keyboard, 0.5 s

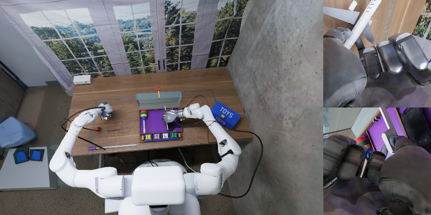R 40 1262 657, -17 76 62, 98 9 15, 7, tips -38 -159 236, -38 -172 237, -15 -141 140, 8 -146 132, 23 -149 128. L -430 1275 683, -44 87 24, 48 -1 88, 13, tips -57 150 228, -58 169 228, -27 144 136, -6 144 133, 13 147 129. Camera 1353, 0 86 51, 100 0 0

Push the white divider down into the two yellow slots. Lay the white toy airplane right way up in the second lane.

R> d38 f14 w3 x7 L> d132 r19 s47 e33 x13
